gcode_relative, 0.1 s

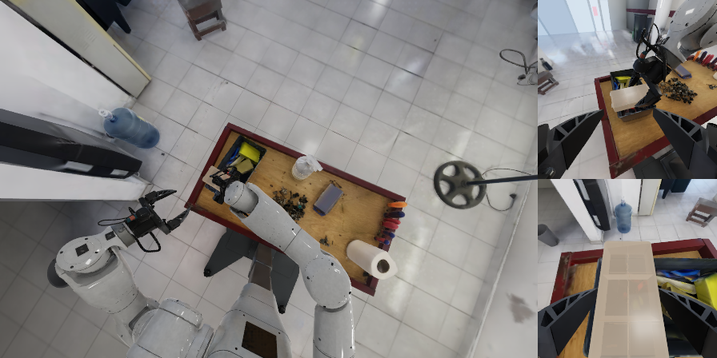R 376 335 111, 7 57 -82, 99 -13 0, 89. L 253 414 243, 76 -31 -57, -38 -93 0, 90. Camera 374 115 853, 14 7 -99, 41 -91 0

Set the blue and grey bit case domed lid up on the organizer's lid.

T1 G91 G1 X-0.2 Y-0.1 Z1.7 A0.0 B0.0 C0.0 S89.8
